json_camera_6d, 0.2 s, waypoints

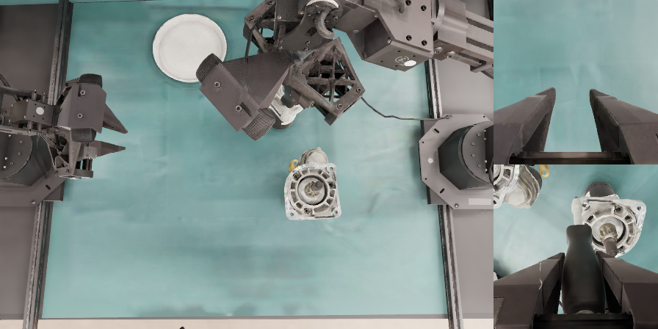R 62 -102 500, 0 21 98, -66 -74 16, 22. L -217 -44 644, 55 16 82, -1 98 -18, 25. Camera 799, 2 -19 -98
{"right": {"position": [0.062, -0.102, 0.500], "rotation": [-0.752, 0.645, -0.134, -0.659, -0.735, 0.161], "gripper": 0.022}, "left": {"position": [-0.217, -0.044, 0.644], "rotation": [0.833, -0.087, -0.546, -0.015, 0.984, -0.180], "gripper": 0.025}}

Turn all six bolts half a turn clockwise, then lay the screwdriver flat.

{"right": {"position": [0.055, -0.125, 0.500], "rotation": [-0.347, 0.920, -0.182, -0.938, -0.344, 0.050], "gripper": 0.000}, "left": {"position": [-0.217, -0.044, 0.644], "rotation": [0.833, -0.088, -0.547, -0.014, 0.984, -0.179], "gripper": 0.025}}
